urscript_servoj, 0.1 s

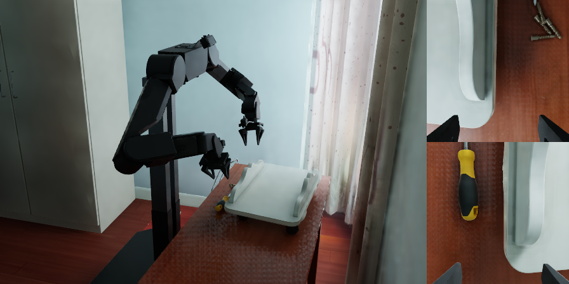R joints -1 54 41 -127 -24 30 61, 319 -176 179, 21 31 -93, 98 -10 19, 57. L joints 15 -60 -47 120 26 -41 -46, 353 200 187, 16 -39 -91, -98 8 -20, 58. Torso joints 39. Base. Camera 756 -1606 863, -29 89 -34, 95 31 0
servoj([-0.0219, 0.9346, 0.7110, -2.2127, -0.4229, 0.5294, 1.0572]) # right
rq_move(110) # right
servoj([0.2570, -1.0485, -0.8237, 2.0926, 0.4572, -0.7220, -0.8000]) # left
rq_move(108) # left
set_torso([0.039])
set_base([0.000, 0.000, 0.0000])

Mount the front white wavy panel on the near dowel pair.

servoj([0.1237, 1.0663, 0.6652, -2.3269, -0.3169, 0.4645, 0.9609]) # right
rq_move(101) # right
servoj([0.1625, -1.1729, -0.7867, 2.2076, 0.3809, -0.6568, -0.7594]) # left
rq_move(101) # left
set_base([0.000, 0.000, -0.0005])
